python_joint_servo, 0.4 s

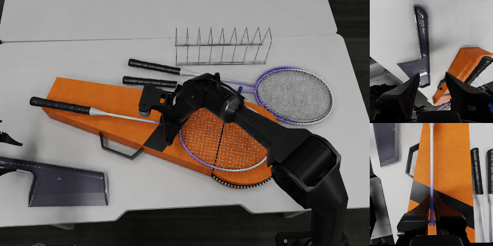R joints 40 120 -92 18 52 -49, 342 26 113, 5 37 -93, 97 -24 -4, 8. L joints 42 100 -58 -26 63 -24, 267 410 114, 16 -38 -91, 95 -19 25, 58. Camera -1 6 908, 39 -4 -92, -5 -100 2
right.servo_j([0.697, 2.090, -1.612, 0.310, 0.914, -0.862])
right.gripper.move(0.008)
left.servo_j([0.740, 1.742, -1.006, -0.450, 1.105, -0.423])
left.gripper.move(0.058)

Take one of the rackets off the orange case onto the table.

right.servo_j([0.686, 2.025, -1.711, 0.278, 1.048, -0.824])
right.gripper.move(0.000)
